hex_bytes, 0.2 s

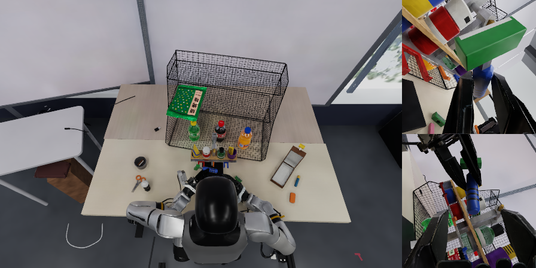R 83 894 367, -78 -29 55, 34 -94 -1, 53. L 19 873 394, 64 -23 73, 28 -82 -50, 17. Camera 1027, 0 83 55, 100 1 0

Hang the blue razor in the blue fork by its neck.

7358866EF7A567387C5917C08178278117AD829FFF
